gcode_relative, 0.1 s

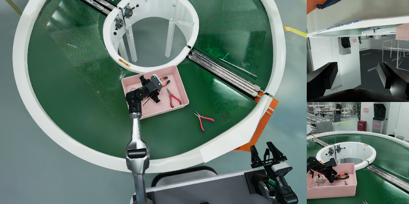R 191 -293 119, 99 4 -16, -3 100 6, 71. L 600 126 35, 41 -53 -74, 89 40 21, 34. Camera 246 211 996, 27 -5 -96, -18 -98 0

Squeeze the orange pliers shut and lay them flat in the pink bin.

T2 G91 G1 X0.0 Y0.0 Z0.0 A0.3 B-0.3 C-0.1 S0.0
